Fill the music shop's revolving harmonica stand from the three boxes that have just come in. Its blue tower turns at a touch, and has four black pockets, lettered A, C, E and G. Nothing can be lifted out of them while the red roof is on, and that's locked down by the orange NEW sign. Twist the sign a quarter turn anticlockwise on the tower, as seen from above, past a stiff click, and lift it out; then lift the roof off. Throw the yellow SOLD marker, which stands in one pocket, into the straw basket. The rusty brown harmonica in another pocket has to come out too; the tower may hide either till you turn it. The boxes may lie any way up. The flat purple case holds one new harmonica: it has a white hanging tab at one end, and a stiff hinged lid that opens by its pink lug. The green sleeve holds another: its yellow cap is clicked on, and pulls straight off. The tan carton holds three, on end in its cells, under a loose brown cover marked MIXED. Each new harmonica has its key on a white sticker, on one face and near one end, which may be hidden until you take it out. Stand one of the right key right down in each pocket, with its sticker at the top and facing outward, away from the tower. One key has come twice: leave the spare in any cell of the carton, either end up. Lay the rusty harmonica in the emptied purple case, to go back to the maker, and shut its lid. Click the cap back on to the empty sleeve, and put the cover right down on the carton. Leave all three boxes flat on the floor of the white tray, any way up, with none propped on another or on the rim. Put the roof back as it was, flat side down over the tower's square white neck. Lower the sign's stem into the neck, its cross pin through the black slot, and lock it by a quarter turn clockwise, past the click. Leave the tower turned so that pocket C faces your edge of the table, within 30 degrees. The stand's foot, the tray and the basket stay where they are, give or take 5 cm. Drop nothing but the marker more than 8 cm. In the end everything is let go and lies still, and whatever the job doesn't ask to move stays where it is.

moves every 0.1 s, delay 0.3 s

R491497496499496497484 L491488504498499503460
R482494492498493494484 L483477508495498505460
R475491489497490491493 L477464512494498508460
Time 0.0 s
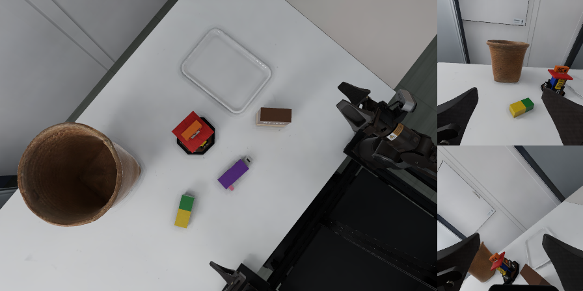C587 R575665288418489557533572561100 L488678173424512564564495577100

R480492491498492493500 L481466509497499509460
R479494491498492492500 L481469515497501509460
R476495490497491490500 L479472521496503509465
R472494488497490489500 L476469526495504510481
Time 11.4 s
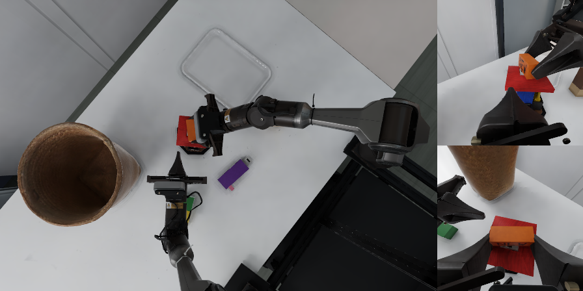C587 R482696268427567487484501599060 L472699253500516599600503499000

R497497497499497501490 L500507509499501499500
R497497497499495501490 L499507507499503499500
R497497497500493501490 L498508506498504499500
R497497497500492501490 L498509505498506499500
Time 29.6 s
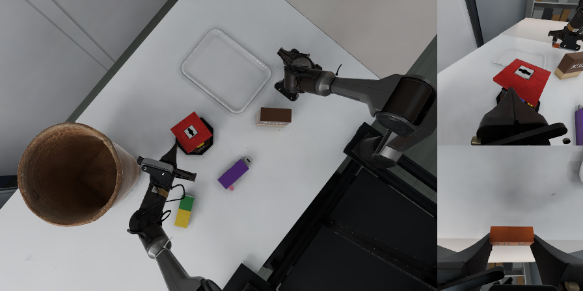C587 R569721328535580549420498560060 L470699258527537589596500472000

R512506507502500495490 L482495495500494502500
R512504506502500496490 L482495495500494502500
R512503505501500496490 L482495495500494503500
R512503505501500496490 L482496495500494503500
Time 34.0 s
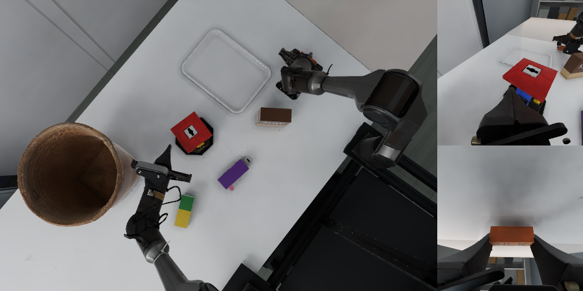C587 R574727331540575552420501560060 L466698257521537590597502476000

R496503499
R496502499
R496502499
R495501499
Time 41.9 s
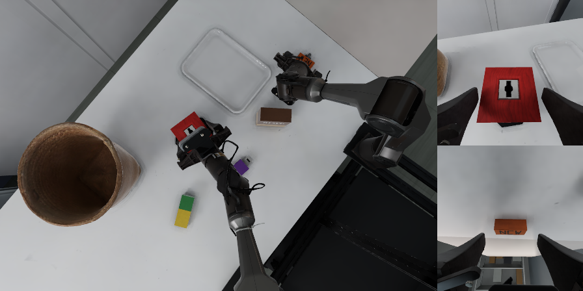C587 R569723326539576552420501559084 L482699267452565559580503560100

L497499503
L498499502
L498499502
L498499502
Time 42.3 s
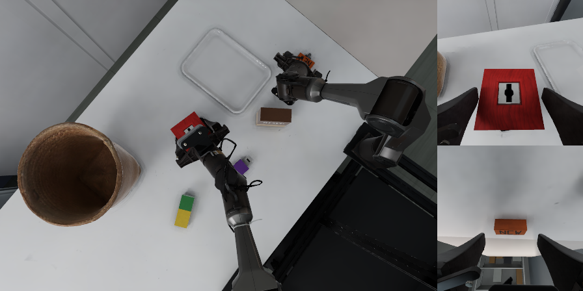C587 R569723326539576552420501559084 L481701268452565559579503561100

L498499502
L498499502
L498499502
L498499502
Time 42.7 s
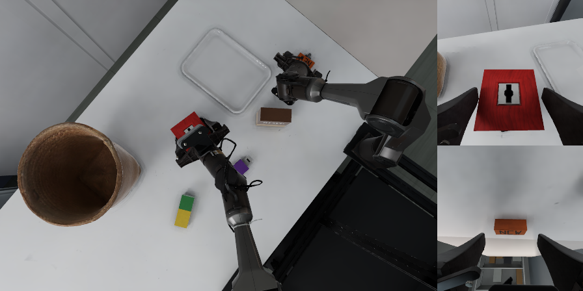C587 R569723326539576552420501559084 L481701268452565560580503561100

L498499502
L498499501
hold
hold
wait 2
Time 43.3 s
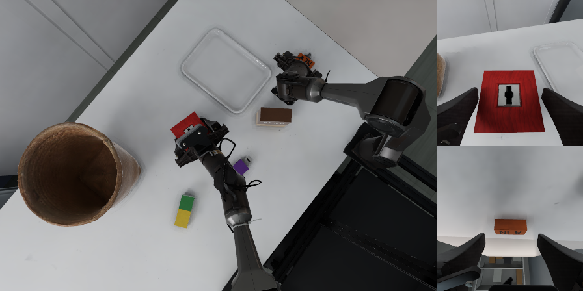C587 R569723326539576552420501559084 L480700268453564560580502560100

L500500500500499500460
L500500500500499500460
L502500501500500500460
L502500500500500500460
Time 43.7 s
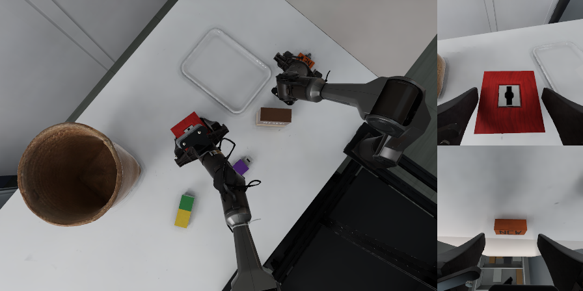C587 R569723326539576552420501559084 L480700268453564560580502560094

L502500501500500500460
hold
hold
hold
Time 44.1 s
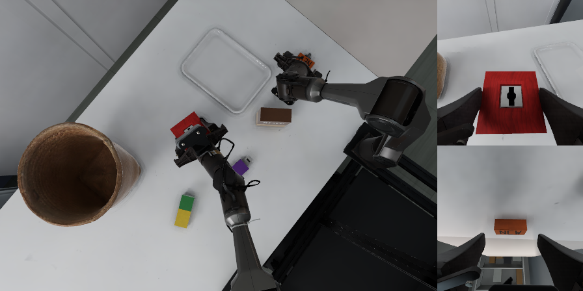C587 R569723326539576552420501559084 L479700268452564560580502561088

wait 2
L501488500
L501476500
L499471486499502501490
L497468473499504502490
L497476475499504503490
L492488469498503503490
L488497465498504502490
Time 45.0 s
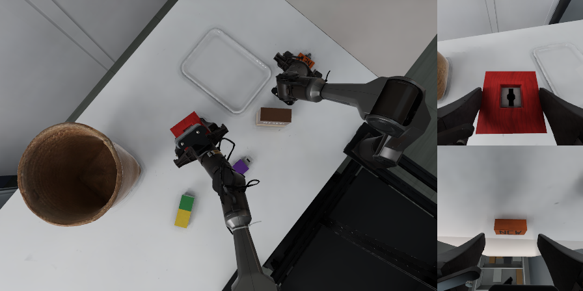C587 R569723326539576552420501559084 L480696267453565560580503560088

L486500459498505503490
L489497471499504503490
L488497472500503503490
L485498469501503503490
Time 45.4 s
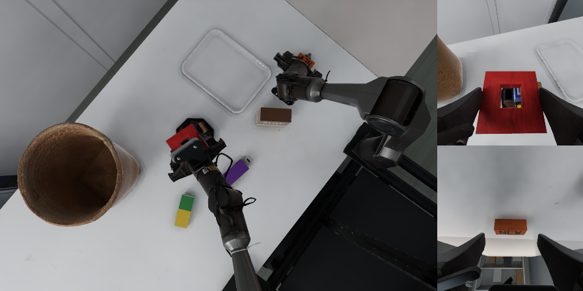C587 R569723326539576552420501559084 L477692256454566560582506557088

L481499463500503503490
L486499473500502502490
L485499474500502503490
L483501471
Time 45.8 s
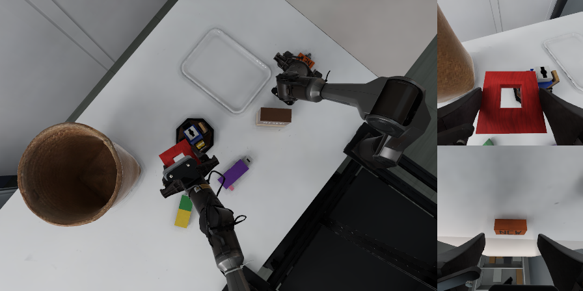C587 R569723326539576552420501559084 L472693246454565560583509555088

L479503465500501502490
L485501474
L485502474500501502490
L483502471500500502490
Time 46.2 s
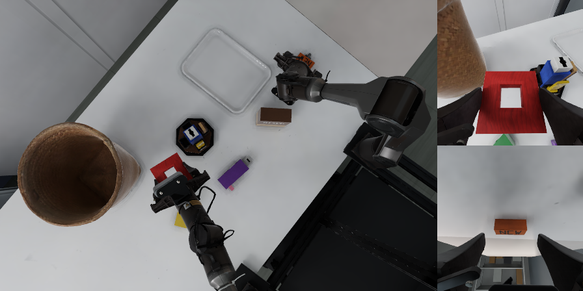C587 R569723326539576552420501559084 L466694236453565560583511554088

L479504465
L486503474
L486504475500500501490
L484505472500499500490
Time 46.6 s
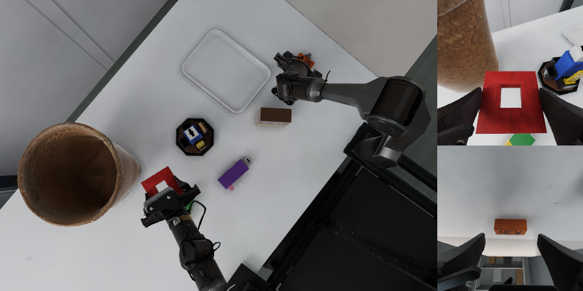C587 R569723326539576552420501559084 L460696227451565559583513554088

L481507467
L487505475
L488507475501499499490
L486510472
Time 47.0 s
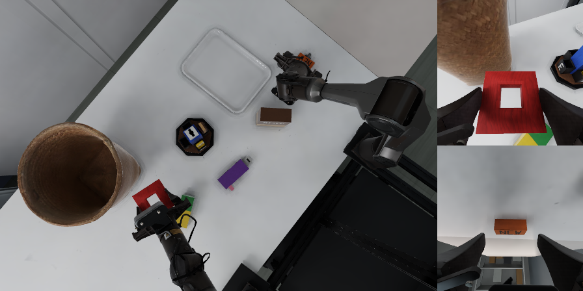C587 R569723326539576552420501559084 L453698218450565557582515555088

L483514467
L488513475500500499490
L490516477500501498490
L488520476501503497490
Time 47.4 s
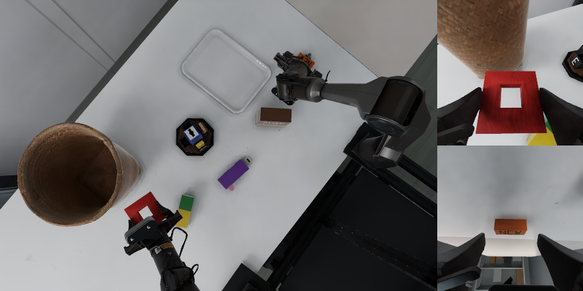C587 R569723326539576552420501559084 L447700209449565557581514557088

L486525471502504496490
L491519479502503497490
L495520491503508497490
L497522501505511497490
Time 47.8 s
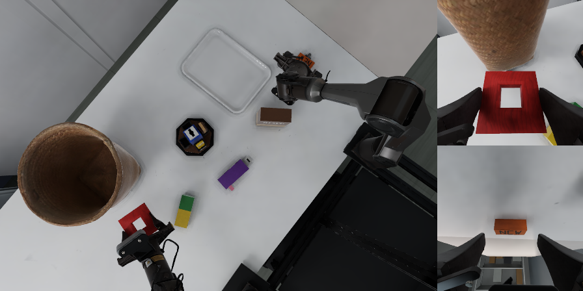C587 R569723326539576552420501559084 L442705200451566557581512557088

L497522505506513497490
L497515504505510499490
L498510505504507500490
L500508505503505501490
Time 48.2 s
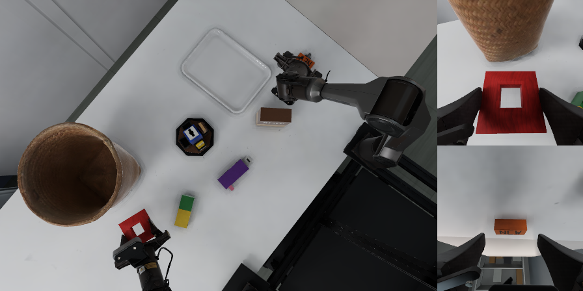C587 R569723326539576552420501559084 L440714196459567562586506551088

L500507505503504501490
L499506504503503501490
L498504504503502501490
L498503504503501500490
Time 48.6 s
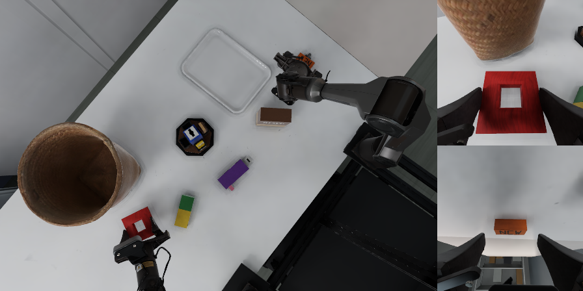C587 R569723326539576552420501559084 L439719197466566567590503543088

L498504504503501500490
L498503504503501500490
L498500503503501501490
L499497502
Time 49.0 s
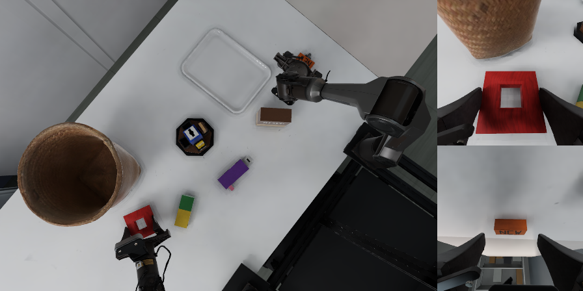C587 R569723326539576552420501559084 L439722198468565569591502541088

L499496501
L499496501
L499496501
L499496500
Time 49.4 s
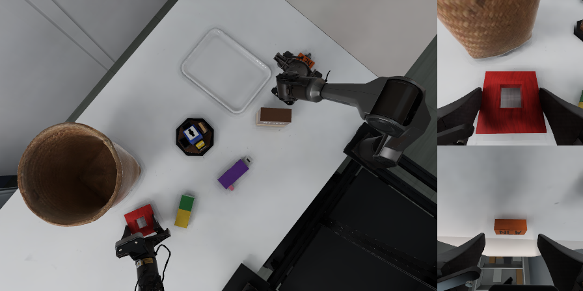C587 R569723326539576552420501559084 L439724199469565570592502539088

L499496500
L499496501
L499496501
L499496501
L499496500
L499496501
L499497500
L499498500
L499498500
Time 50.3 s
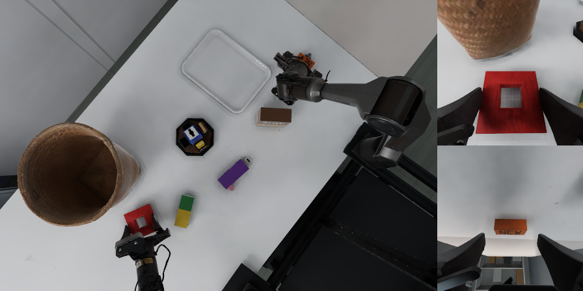C587 R569723326539576552420501559084 L439724199469564570592502539088

L499497500
L499497500
L499498500
L499498500
L499498500
L499498500
L499497500
L500498500
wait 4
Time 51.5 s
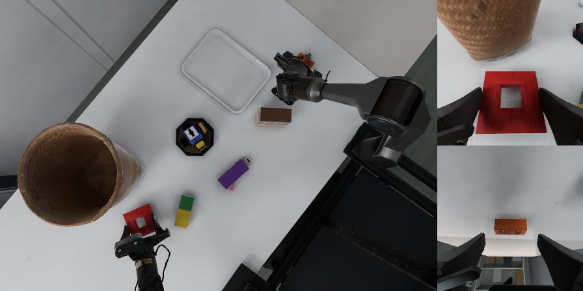C587 R569723326539576552420501559084 L439723199468563571592502540088

L501504500499500500490
L501507500
L501510500498499500490
L502512500
L502511500
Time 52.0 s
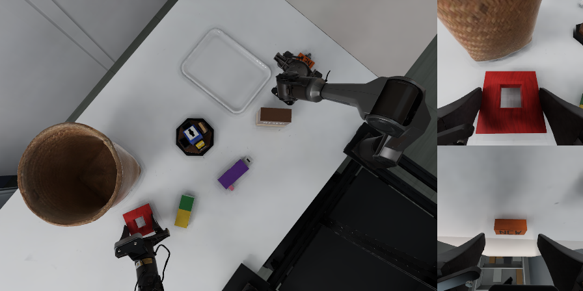C587 R569723326539576552420501559084 L439723199468563571592502540088

L503512500
L504512500
L504510501
L505506501
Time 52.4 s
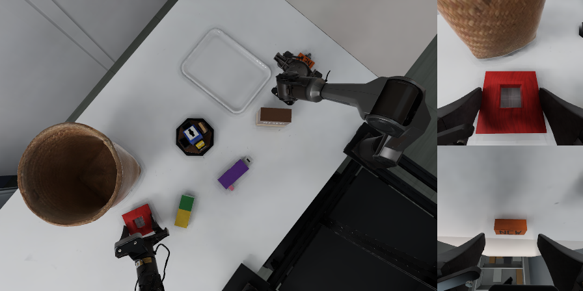C587 R569723326539576552420501559084 L438725199466563570591503542088

L505504502
L505503502
L505503502
L505503502
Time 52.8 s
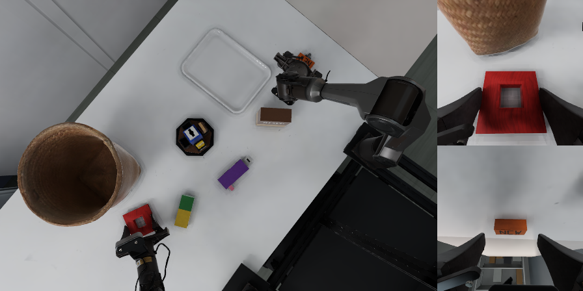C587 R569723326539576552420501559084 L437727198466564569591503542088

L505503502
L505503502
L505503502
L505503502
L504503502
L503502501
L501501500
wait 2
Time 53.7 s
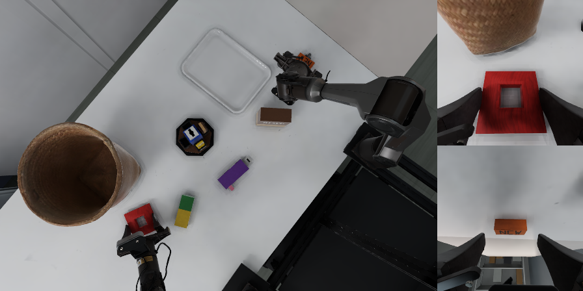C587 R569723326539576552420501559084 L438728199467564569591503541088

L501501500499500500514
L501501500499500500514
L500501499499500500511
hold
hold
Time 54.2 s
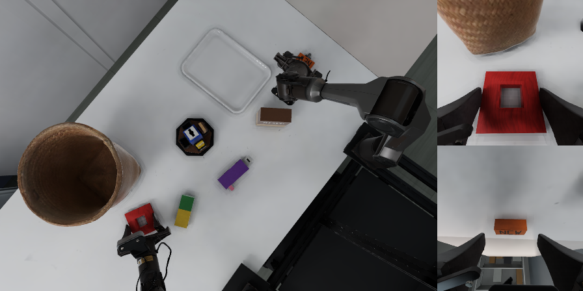C587 R569723326539576552420501559084 L439728199467564569591503541094

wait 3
L504492489
L509484479
L505476470497494501460
L499472465495489503460
L492469470493483505462
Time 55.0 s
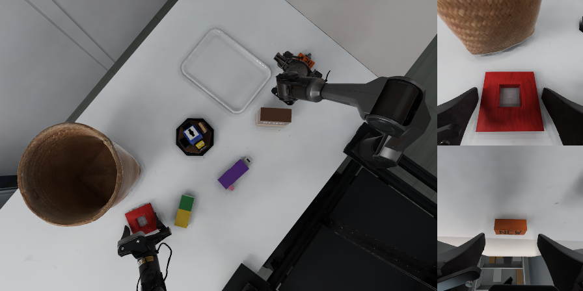C587 R569723326539576552420501559084 L440727198467564569591503541100

L489468475492480507481
L495463494492480507493
L502457512493482507500
L511463525496488504500
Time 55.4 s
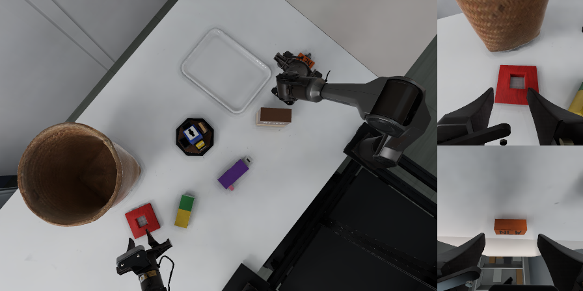C587 R569723326539576552420501559084 L439717189457566561586510550050

L515472529498492502500
L516476531500495501500
L509482522501496501500
L511483523501498500500
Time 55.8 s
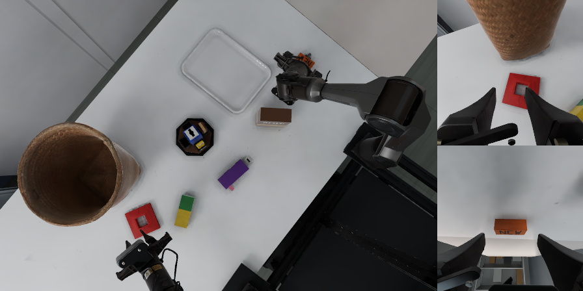C587 R569723326539576552420501559084 L441705193443567547576522561047

L515484527501499499500
L519483533501500498500
L513486524
L514487524501500498500
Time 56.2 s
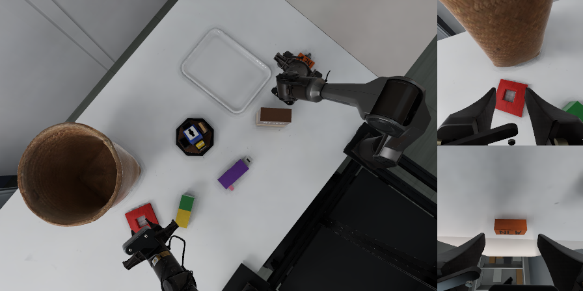C587 R569723326539576552420501559084 L446701201442568545575523563047

L519488527500501497500
L524487533500501497500
L517489524
L517491524501500497500
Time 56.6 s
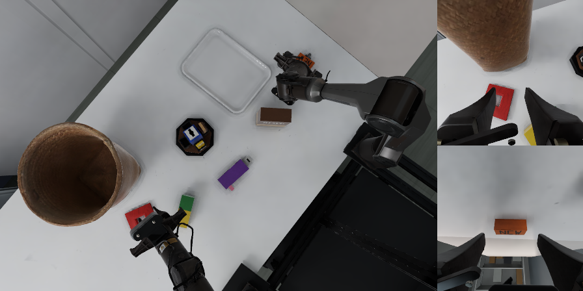C587 R569723326539576552420501559084 L452698210444570545575520562047

L520492526500501496500
L526493531500501495500
L519496523500501496500
L520498523499501495500
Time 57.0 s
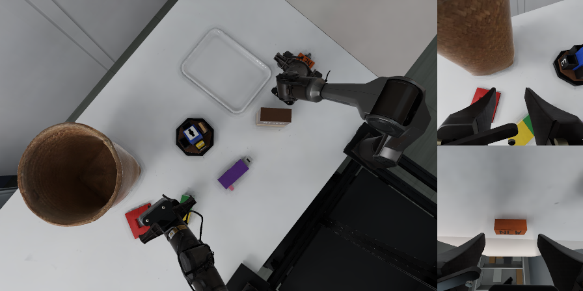C587 R569723326539576552420501559084 L459696219447571546577519561047

L523498526499500494500
L528498530498500493500
L521498522499500495500
L521499522498500495500
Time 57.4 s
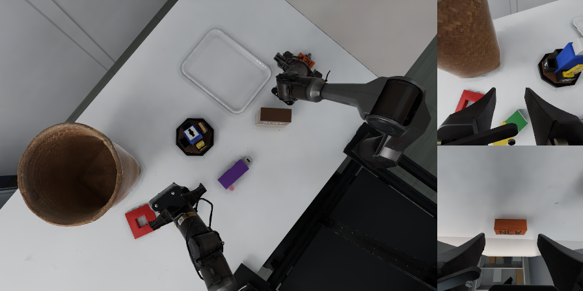C587 R569723326539576552420501559084 L466695227451574546579515559047

L524501525498499493500
L529501531498499492500
L521500522499499494500
L520501523498498494500
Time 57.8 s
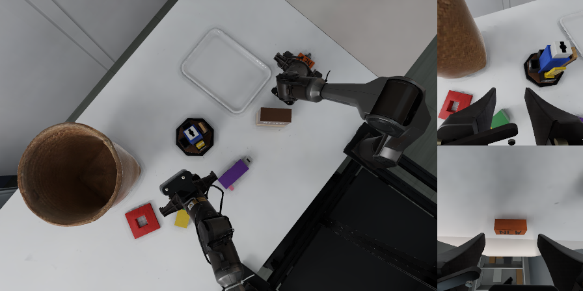C587 R569723326539576552420501559084 L474694235456578545581512558047

L520502524498498494500
L521502525498498493500
L519502523499499494500
L513501516499499495500
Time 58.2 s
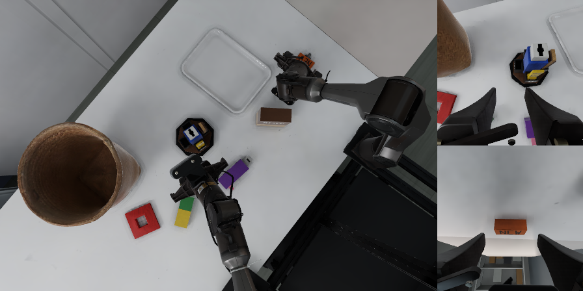C587 R569723326539576552420501559084 L482695244462582543581507558047

L507503513499499497500
L504504512
L503505511500499498500
L503505510
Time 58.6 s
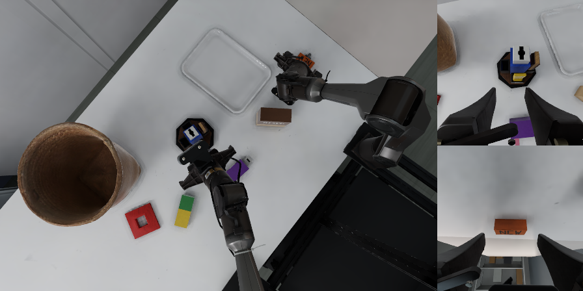C587 R569723326539576552420501559084 L487697250467585541581503559047

L502504510
L502503510500499499500
L502502511
L502502510500499498500
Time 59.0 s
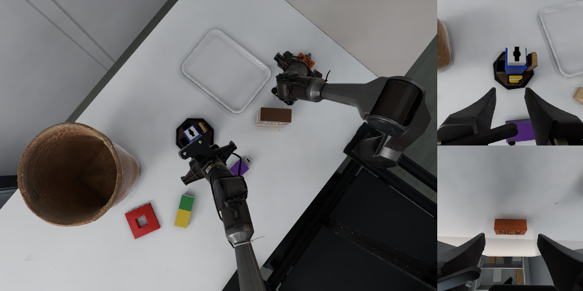C587 R569723326539576552420501559084 L488699253468586540581503559047

L502501507
L501500504
L500498502
L500498502
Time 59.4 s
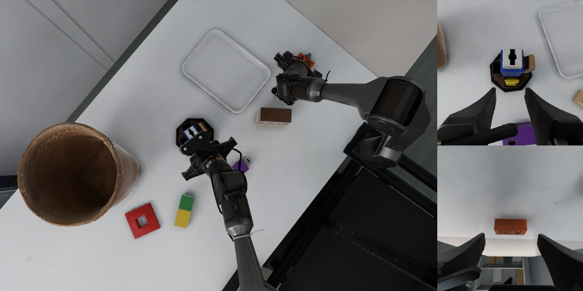C587 R569723326539576552420501559084 L488701256469586539580502560047

L500497502
L500497502
L500497502
L500497502
L500497502
L500498502
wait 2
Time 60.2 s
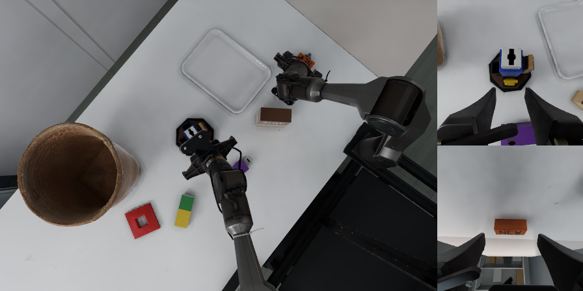C587 R569723326539576552420501559084 L489701256469587539580501560047

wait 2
L499508502500501500500
L497513504501503500500
L497513504
L497512505
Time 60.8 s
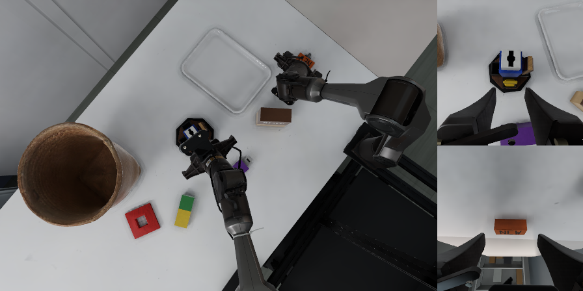C587 R569723326539576552420501559084 L488701256469587539580501560047

L495512504
L494511504
L494508502
L494506502
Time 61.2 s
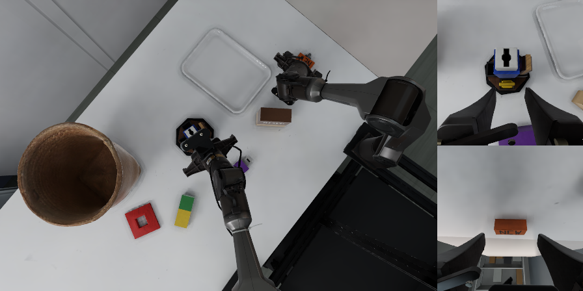C587 R569723326539576552420501559084 L489704258471587540581501558047

L493506503
L493507504
L493507505
L494504504
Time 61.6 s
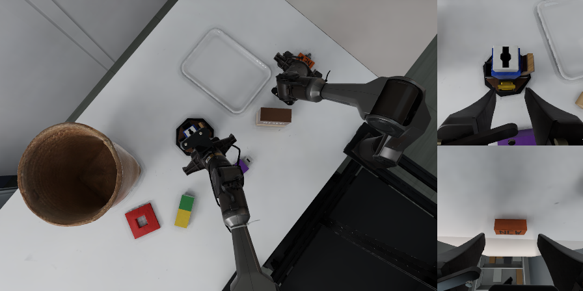C587 R569723326539576552420501559084 L489707259471587540582501558047

L494500503
L494497503
L494497503
L495497502
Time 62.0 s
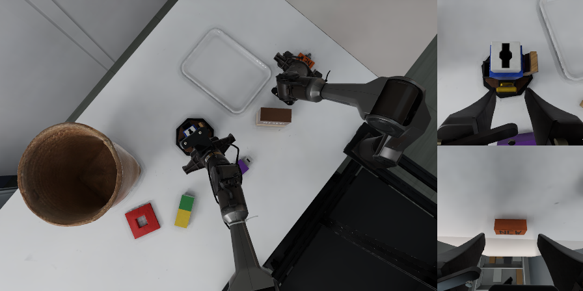C587 R569723326539576552420501559084 L488710259471587539582501558047

L495497502
L495498502
L495498502
L495497502
L495498502
L495498502
L495498502
L495497502
L495498502
L496498502
L496498501
L496498501
L496498501
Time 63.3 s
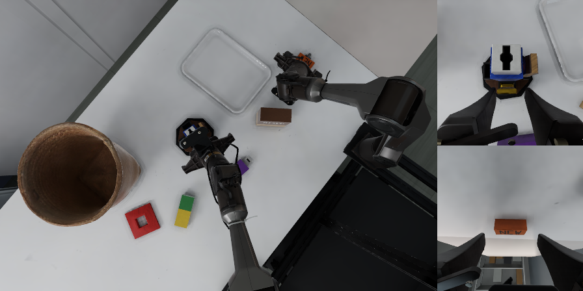C587 R569723326539576552420501559084 L488710260471587540581500558047

L496498501
L496498501
L496498501
L497498501
L497498501
L497499501
L497499501
L497499501
L498499501
L498499501
L498499501
L498499501
L498499501
L498499501
L498499501
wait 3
L500500500500500500460
L500500499500500500460
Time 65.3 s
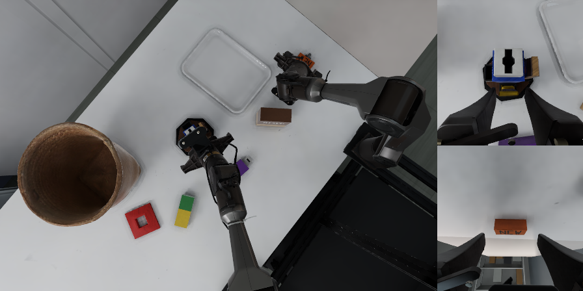C587 R569723326539576552420501559084 L487709260471586541581500558047

L500500499500500500470
L500500500500500500476
L501500500500500500476
L500500499500500500476
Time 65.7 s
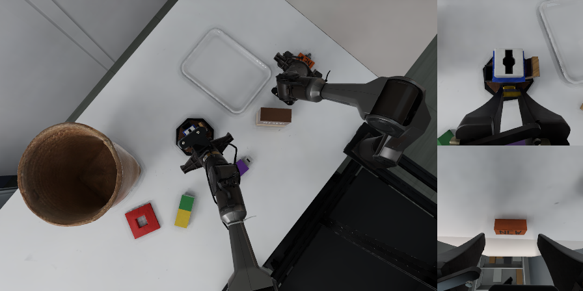C587 R569723326539576552420501559084 L487709260471586541581500558025

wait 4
L500492500
L500483500
L500476500
L500471499
L504466494501501500490
L509464488502502500490
L517457477507504500490
